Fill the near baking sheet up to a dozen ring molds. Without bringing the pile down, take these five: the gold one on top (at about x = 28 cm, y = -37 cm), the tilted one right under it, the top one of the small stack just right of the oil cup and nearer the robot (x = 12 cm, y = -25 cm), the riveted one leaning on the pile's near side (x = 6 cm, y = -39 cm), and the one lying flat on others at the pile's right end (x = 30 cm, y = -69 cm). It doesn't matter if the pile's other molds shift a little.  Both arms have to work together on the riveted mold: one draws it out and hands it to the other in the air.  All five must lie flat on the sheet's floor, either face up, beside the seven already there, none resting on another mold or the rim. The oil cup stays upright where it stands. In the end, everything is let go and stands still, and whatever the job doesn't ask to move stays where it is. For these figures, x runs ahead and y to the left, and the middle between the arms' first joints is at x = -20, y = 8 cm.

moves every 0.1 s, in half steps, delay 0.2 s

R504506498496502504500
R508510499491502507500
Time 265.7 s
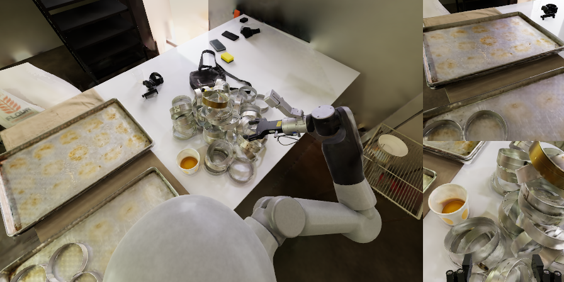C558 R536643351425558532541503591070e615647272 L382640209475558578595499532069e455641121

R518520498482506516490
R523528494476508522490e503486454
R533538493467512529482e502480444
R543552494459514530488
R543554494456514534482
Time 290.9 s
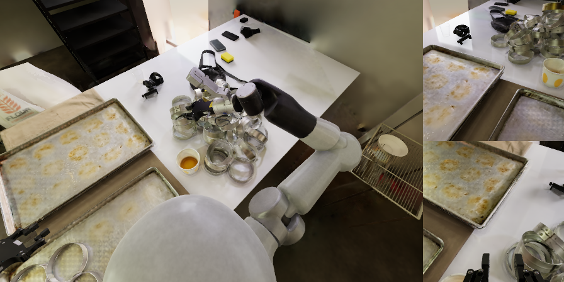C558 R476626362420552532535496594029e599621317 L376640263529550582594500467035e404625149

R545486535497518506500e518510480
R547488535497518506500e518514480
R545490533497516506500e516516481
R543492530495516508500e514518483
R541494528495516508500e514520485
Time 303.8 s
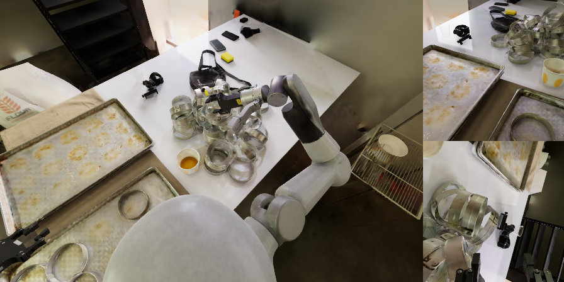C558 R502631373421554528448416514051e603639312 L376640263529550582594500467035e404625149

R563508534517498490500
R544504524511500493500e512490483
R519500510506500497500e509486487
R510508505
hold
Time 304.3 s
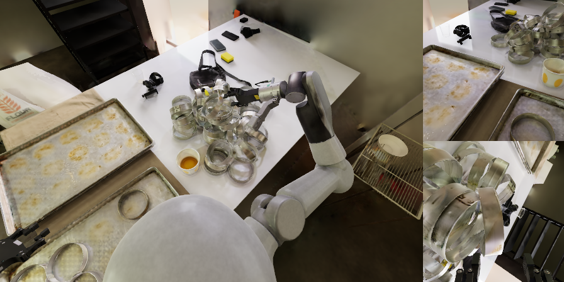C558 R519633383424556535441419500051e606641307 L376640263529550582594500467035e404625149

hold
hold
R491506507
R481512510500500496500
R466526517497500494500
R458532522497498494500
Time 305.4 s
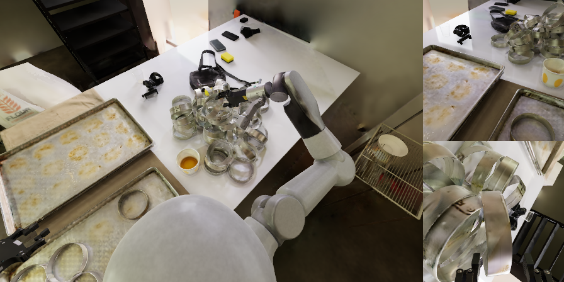C558 R510641388427560534437422501051e603637312 L376640263529550582594500467035e404625149

R498504502500500498460
R500502500500500500460
R500502500500500500472
R500502500498500500472
R500502500498500500472
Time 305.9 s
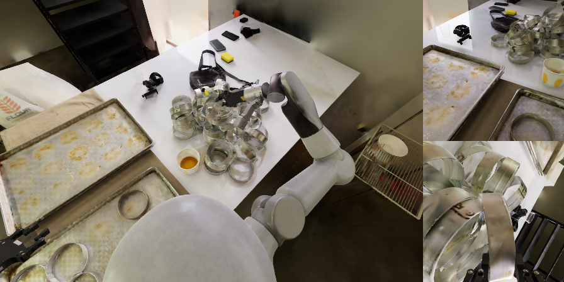C558 R509642389427560534437423501029e603636312 L376640263529550582594500467035e404625149

hold
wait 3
R498496500
R494490501
R486476499
R480464498
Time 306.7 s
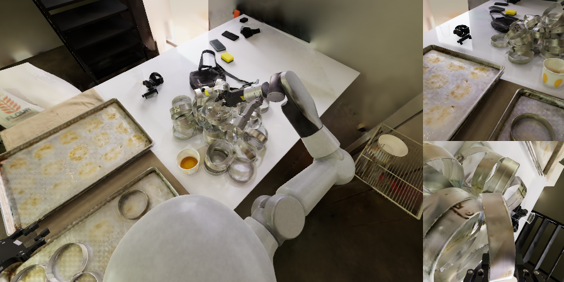C558 R508642389428560533437423502029e602636313 L376640263529550582594500467035e404625149

R463454486503494508490
R450454473503488514490
R435462451502480520490 L502500502
R422468436501476526490 L502500504
R415486421501472526490 L510502517498500498500
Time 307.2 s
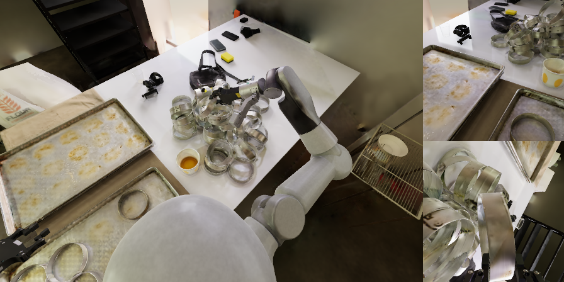C558 R498633383421554528443418497029e600634316 L376640263529550582594500467035e403625149

R416500415499472526490 L519506528498500496500
R418516413496476522490 L533512548497502494500
R420526414496478518490 L540518560495502491500
R420536414495480514490 L549522571495504489500
R420542412493482511490 L551524575495504487500
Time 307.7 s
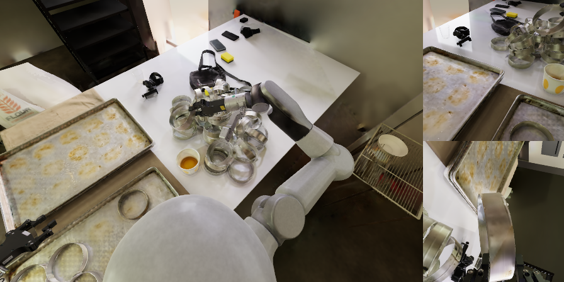C558 R478633365407536509463408488029e600634316 L379641271530549582595497467035e402624152

R420546412493484509490 L553526578493504487500
R421546410493484509490 L555526578493504489500
R421546410493482509490 L555524578495504489500
R421546410493482509490 L555524578495504489500
R432542421493484507490 L553522578495504489500
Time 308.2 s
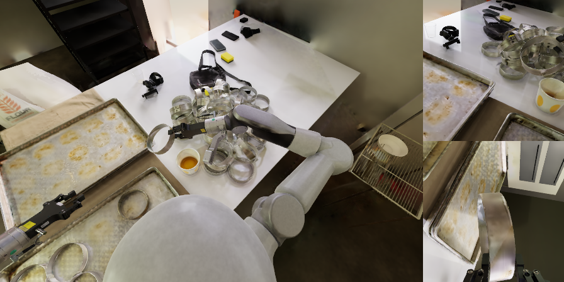C558 R458643343404526494475404489029e596631320 L391645290536549580593486466035e395620165

R441536430495486506490 L550520579495504487500
R459524452497490506490 L550520579495504487500
R472516463498492504490 L550522579495504489500
R485506484 L545518569495502491500
R495500493 L540514560497502492500
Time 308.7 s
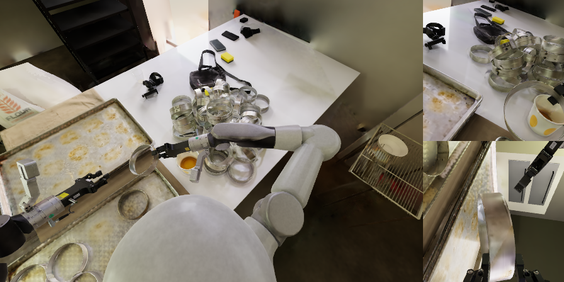C558 R444652327404520482482402491029e586628329 L404650310543547577590475465035e391619181

R500496500 L528510541499502494500
R500494500 L519508528
R500494502 L509502515
R500494502 L505500507
R500496500
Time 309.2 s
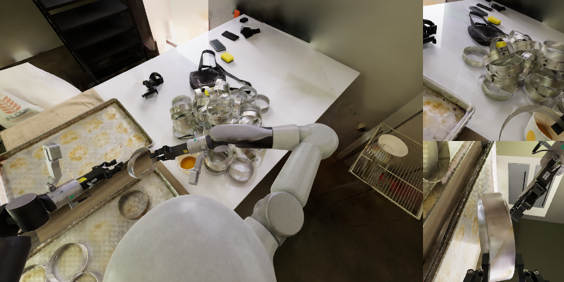C558 R443653326404520481482402492029e585627330 L411653321546547575588470464035e390619193

hold
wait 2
L507508507
L515516516498500498500
L525530527
L531538535
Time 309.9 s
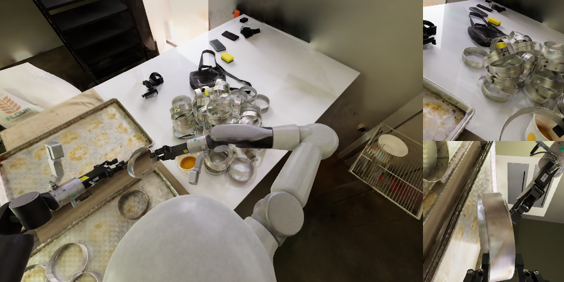C558 R443653326404519481482402492029e585627330 L412653323546547576588470464035e390620195

L529538531500502500494
L523532528500502500494
L512524519498500500495
L509518513
L504510504498500500471
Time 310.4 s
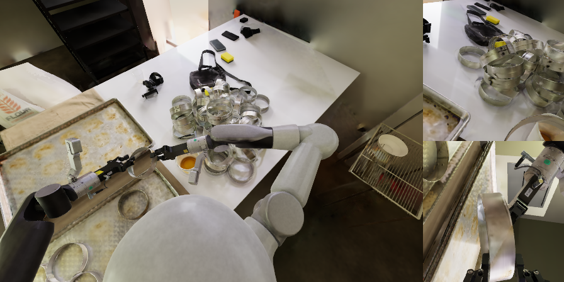C558 R443653326404519481482402492029e585627330 L418660330547546575588469464030e390623202

L502508500500500500471
L500506498500500500483
L498506498
L498506498
L498506498
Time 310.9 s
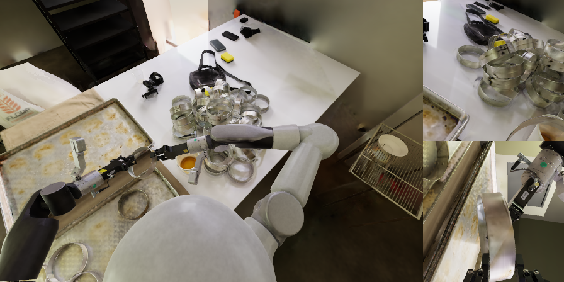C558 R443653326404519482482402491029e585628329 L419662332547546575588469463004e390623204

L498504498
L498504498
L498504500
L498504500
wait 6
R500498500500500500514
hold
R512496503500500500518
R524498504500500500509 L504492500
R539494516496506500511 L504492498
R546492523494508497508 L504494498
R551486537488516497500 L500500480500502504498
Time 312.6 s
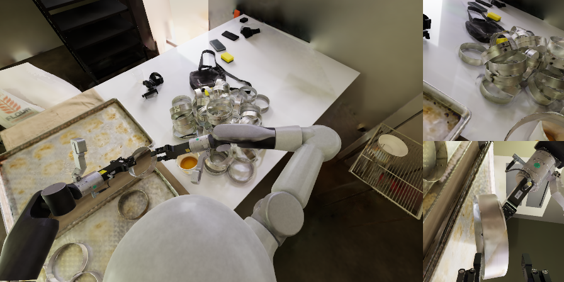C558 R446651326403518481483402492048e588628327 L418663331547547575588469464003e390623203

R550482545484522498500 L498506462499504508498
R545482553478526498496 L493516433497506512498
R539482556474530495500 L491526413496510516498
R536482558474532495494 L486530394496510520498
R537480556474532497500 L487532384496510520498
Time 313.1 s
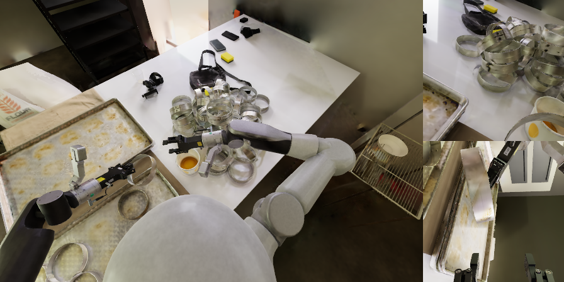C558 R457647336402519495481402511052e598632318 L418665322546551572589475461003e390622195

R536480558474532495495 L488532378496510520498
R537480556474532495500 L486534378496510522498
R537480556474532497495 L488532380496510522498
R537480554472530497500 L488532382496510520498
R537480554472530495495 L489536392496510516498
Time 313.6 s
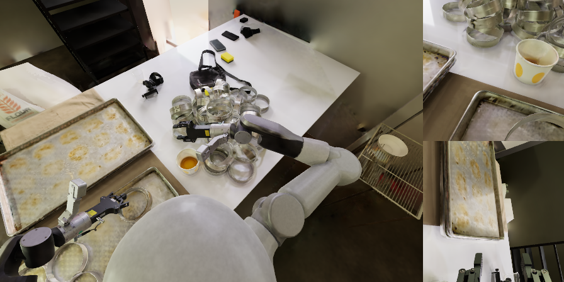C558 R466642350404524518485409539045e603635312 L415674292542563565588491453003e393622171

R537478556474532495500 L490540400497506512498
R535478556474532497495 L494538419499504506498
R535480554474530497500 L496536435500502502498
R529482547478526496500 L498530458
R524484541480522496500 L501522474
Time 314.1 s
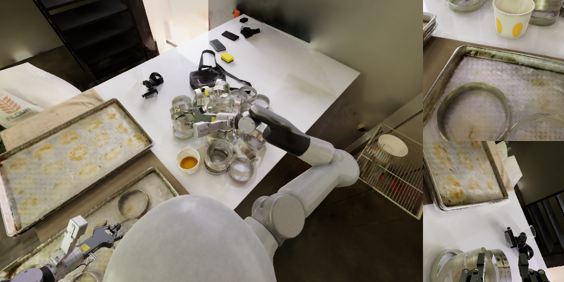C558 R475637364413534537497423564039e604636311 L412684268538569561585500447003e402626151

R517488528486514499500 L503510488
R512492519490510499500 L505504494
R507500509494506499500 L504500498
hold
hold
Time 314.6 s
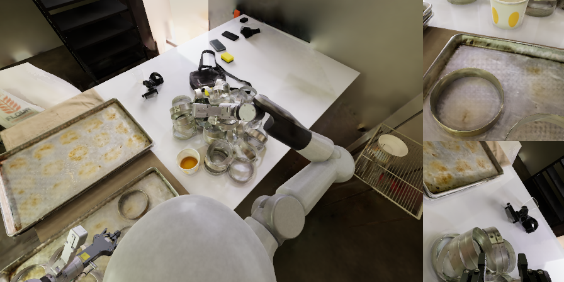C558 R480634372420540544506432573038e602635314 L411687263538569561585500447003e405628147

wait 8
L498514498
L496526498
L494542497
L496552500
L498544500
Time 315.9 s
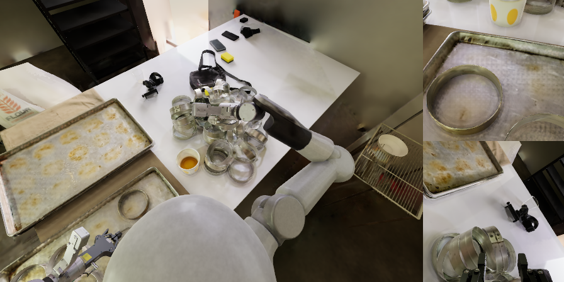C558 R480634372420540545507432573038e602635314 L411691263539569561584500446003e405628147

L500528500
L498512500500500502514
L498510496498498500514
L498508496498498500511
hold
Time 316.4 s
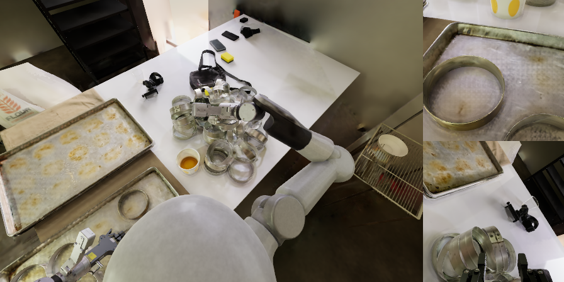C558 R480634372420540545507432573038e602635314 L411697263539569561584500446013e403628149

hold
hold
R509500509498506500500 L498494500
R520502518496510502500 L498484498
R543502536491520507500 L502464502
R561504554485530509500 L503448506502502500500
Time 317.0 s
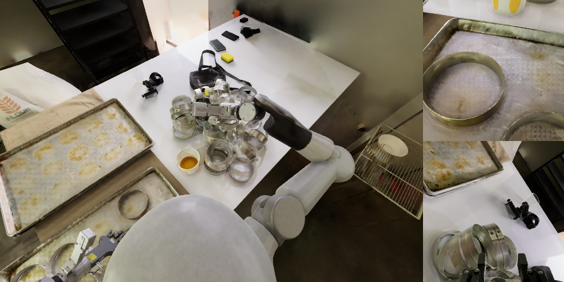C558 R481635373421541546508433574038e602635314 L411697262538570561585500447015e403628149

R579506570481540510500 L522438520504504496500
R589506579479546512500 L535434532507504493500
R596508582479550514500 L559436550507508491507
R596508582479550514500 L574440564507510489507
R596510582479548514500 L587444571509512487510
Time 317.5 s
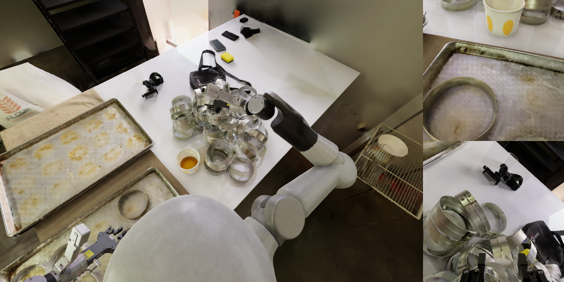C558 R499637389436544562538448576038e604638310 L417685266543566561584496445016e403627150

R596508584479548512500 L589446571509512487506
R593514580479548512500 L593448572507512487508
R589518577479548514500 L595450572507512487505
R587534571481548514500e493482513 L598462568507512487505
R586546569483548512500e495480512 L602470568507512489500
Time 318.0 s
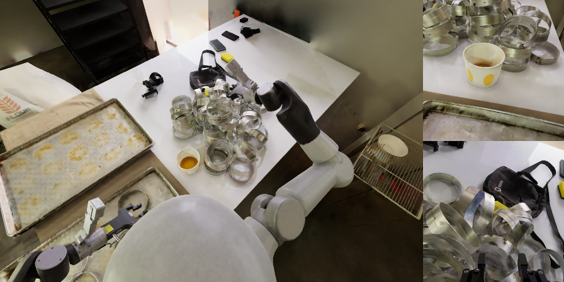C558 R524641410461553576574469559038e603639312 L438671284556555562578490439029e395623166

R582570560483548510500 L604482567505512488500
R581580556483548510500 L608488565503512490500
R579584554483550510495 L610498565501510490500
R579584554485550511500 L614498566503512490500
R577584554485548511500 L614500564501512490500
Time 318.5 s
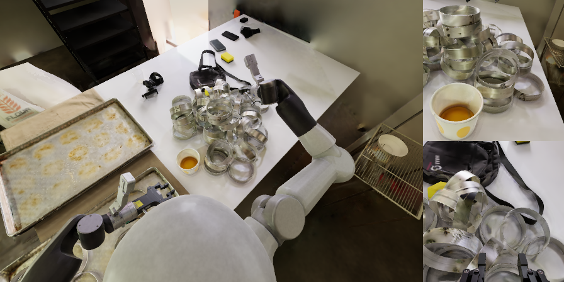C558 R546656426488562578596488524037e601635315 L463666301566547559572485432033e390622190

R579586552485548511500 L614500564501510490500
R568574547487542509500 L614500564503510490500e533536614
R560562540487536505500 L612500563503512490500e543538611
R541542528492526503500 L599498556501510490500
R528528519494518501500 L586498549501508492500
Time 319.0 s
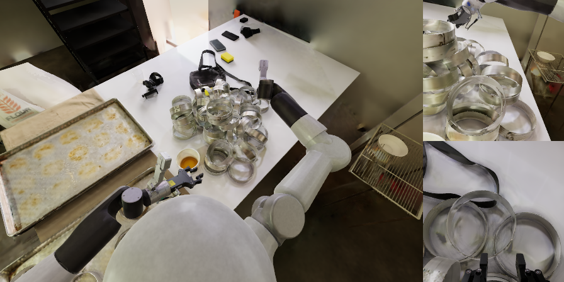C558 R564676438511572569599500484033e595630322 L491667317574540553564480426033e395627219

R513514509498508500500 L561496534503504494500
R506504505 L542496524502504496500
L519494512
L508494505
L502494502
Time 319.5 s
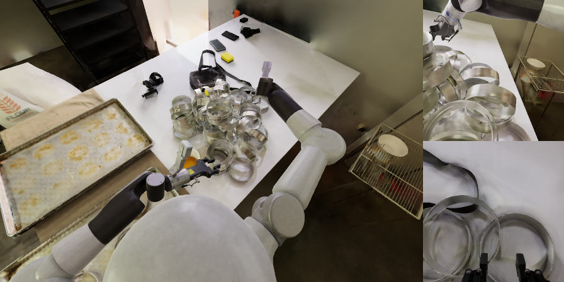C558 R569681442517574565597500474033e590628326 L506667326579537550559477423033e403631234

L502494502
L502494502
L502496502
hold
hold
hold
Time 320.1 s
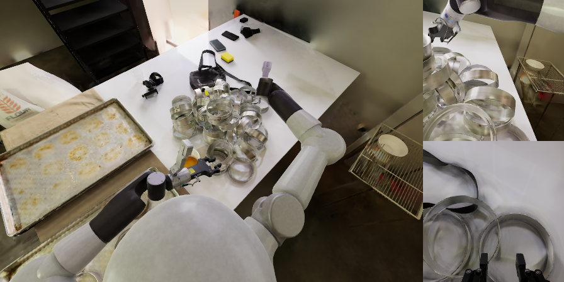C558 R570681442518574565597500474033e589628327 L507667327579536550559478422033e404632236

hold
R501506506 L511506509
R503514514 L521512516
R505530531 L538522524
R508542541 L547530531
R510546539 L550532525498500500496
R512546537 L542528520
R509538527498502498495 L527520511
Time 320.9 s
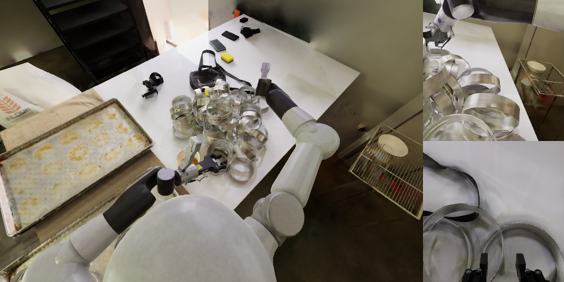C558 R570687448517574565597501474033e584627330 L515670333579535550559477423033e409634242

R508532519498502498495 L518514506
R505522513498500500495 L506510503
R507514509 L502508500e502514500
R504508504500500500472 L498506500500500502470e500514498
R500504500500500500473 L498502500500500500470
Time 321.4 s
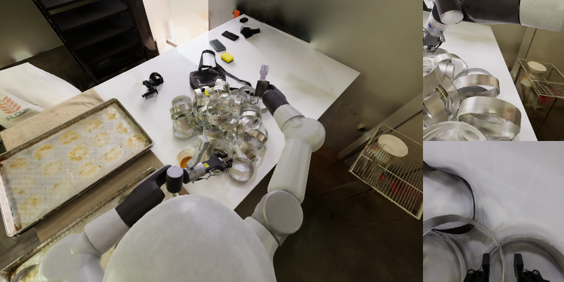C558 R572695454517574565597500474028e575628335 L520673335579536550559477423030e414636246

R500500498500500500484 L498502502500500500482
hold
hold
hold
hold
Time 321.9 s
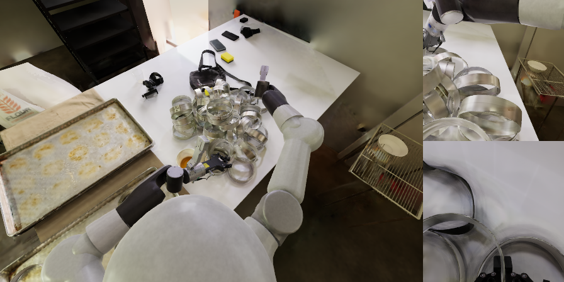C558 R572696454517574565597500474004e575628335 L520674335579536550559477423004e414638246

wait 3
R500492502 L500492500
R502484502 L500484500
R504462504 L500464500
R505444507 L498450500
R503414506506500501497 L487444493502498502497
R502396502510500499497 L475446485502498504497
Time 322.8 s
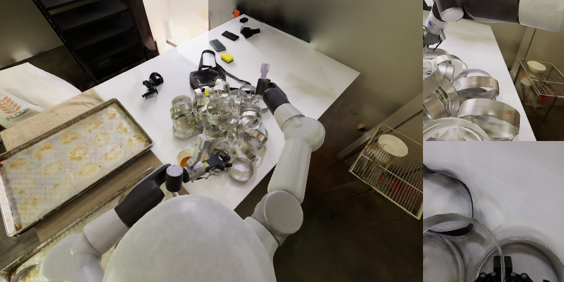C558 R573691454518575564597499474004e576627335 L520670335579536549559477423004e413636245

R487386493514496501497 L452458473501498508497
R476384483516492502497 L435472465501496512497
R455394465516484504497 L418484458501494514497
R438406452516476504497 L410490453500494516497
R422422438516468504497 L404496450500494516497
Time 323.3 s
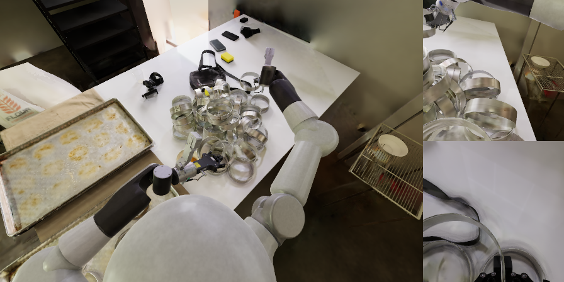C558 R571666452517568571597499478004e585625329 L509661329575542551562481424004e406629237

R413432429516462506497 L405496448502494516497e454484417
R409438423514460505497 L405502446500494516497e460488414
R409440423514462505497 L409502447501496514497
R407438422516460504497 L409506449501498512497
R409440423514460503497 L407514446499498510497
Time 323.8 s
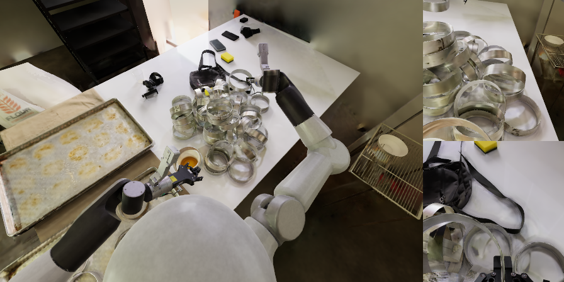C558 R550649435492559580600502508004e597633319 L486661316566551554567490427004e394624217

R411440423514462503497 L407518444497498508497
R409440423514460503497 L409520445497498506497
R410452419512460503497 L409520445497498506497
R412460417510462503497 L409518445497498506497
R410478413506460501497 L409518445497498506497
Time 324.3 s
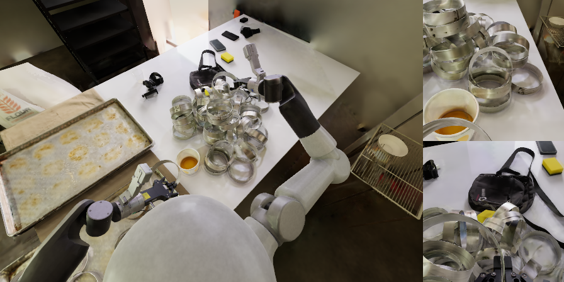C558 R526635415461549578590502544004e601638314 L463665302562557553568495427004e390622195

R411490409504460500497e507494491 L411518445499498506497
R411504407502460500497e509490491 L411518447499498506497
R411518405500460498497 L409520447497498506497
R411522405498462496497 L407520446497498506497
R409516404500462498497 L409518447499498506497
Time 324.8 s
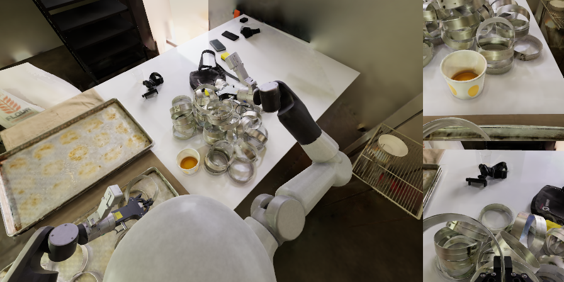C558 R503631391435546561569500573004e603638312 L442670287559562552567497426004e392623175

R409520401500460498497 L409518447499498506497
R415526401498460496497 L409520447497498506497
R424538400499460494497 L415522449
R430546399501460492497 L423524450498498504497
R438558395499462488497 L433530451497498506497
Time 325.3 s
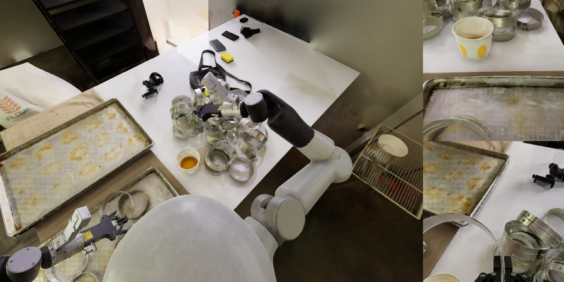C558 R481636367419547535540500592004e601636315 L419676273556566550567499426004e396624162

R442564394499462486497 L440534454
R444566394499462488497 L452534459498498502497
R444568392499462488497 L459532464
R446570392501462486497 L474520475498500502497
R447570390501462486497 L481514484
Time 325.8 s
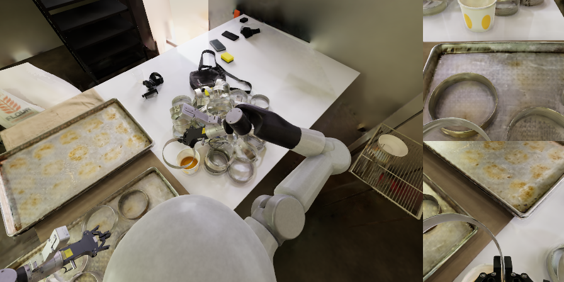C558 R466650341417555507507497600004e596631320 L404683261553569550568501426004e398626157

R447568390499462486497 L493506493
R447568388499460486497 L498504496
R447570390499460486497
R448570394499462486497
R449572402501466486497
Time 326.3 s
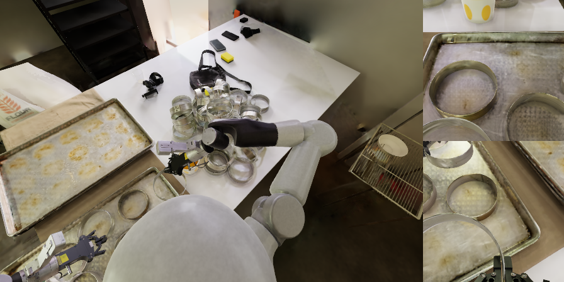C558 R451668311426564479470497595004e578623332 L401685259553569549568500427004e399626156

R453574411504468484497
R461570432503476486497e395504524
R465562446503482488497e410512515
R475544465501488492497
R484530478501492494497
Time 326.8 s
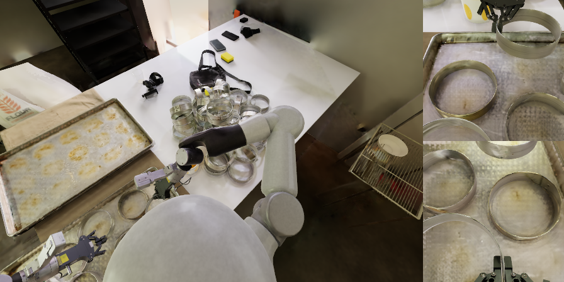C558 R440683294440572466450499586004e555619340 L401686258553569549568500426004e399626156

R493514491
R498506496
hold
hold
hold
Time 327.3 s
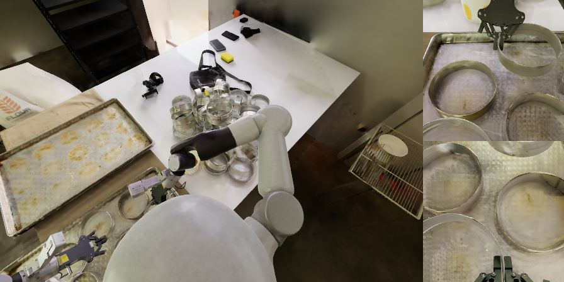C558 R438688290444574464446500584004e547620341 L401686258553569549568500426004e399626156

hold
R500516498 L500512500
R500528500 L500526500
R500546500 L498544498
R500556500 L498554498
R502548498 L500544498
R502530498 L500528498
R500512500500500500514 L500512500498500500514
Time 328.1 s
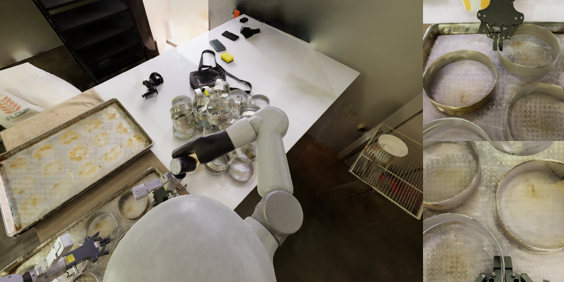C558 R438697290444574464446500584004e546623341 L401694258553569549568501426004e399627156

R500504500500500500513 L500508500498498500513
R500502500500500500510 L498504500498498500510
hold
hold
hold
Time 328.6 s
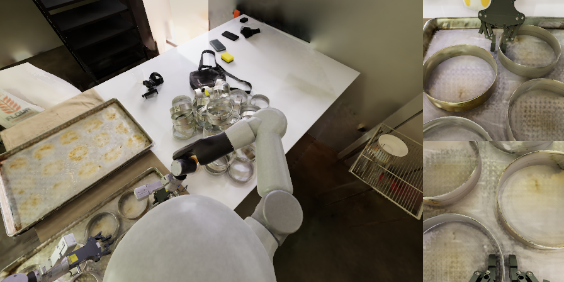C558 R438700290444574463446501584015e545624341 L401697258553569549568500427016e398628157

hold
R500490500 L498490500
R502480502 L498482498
R504456504500502502500 L496462496502500500500
R506438505 L497444494504498498500
R507410507499506506512 L499420488511494493511
R509392511497510510512 L504406478513492489511
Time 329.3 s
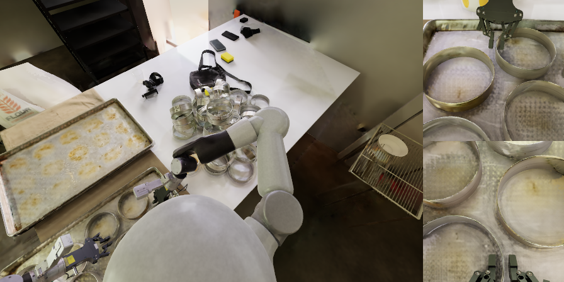C558 R439693291444574464447501585015e549622341 L401691257553569549568499427016e400627154

R511390513497514512518 L505408472515490489518
R511398513497514512512 L507414471515490487512
R509424509497510510512 L506438477511492489512
R505448509497508508506 L504458484509494495506
R504476504 L503478492506496499500
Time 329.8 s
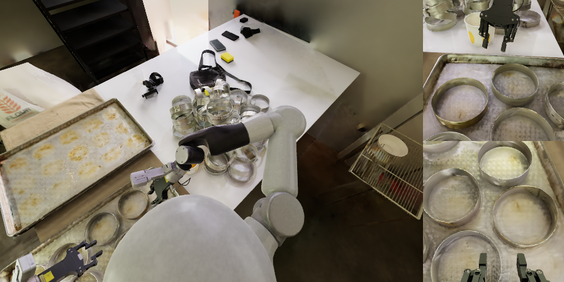C558 R441671292436569467455501589037e558618339 L403672251556558559573499431037e406628145

R502490502 L500490498
L500494502
L500496502
L500496502
L500496502
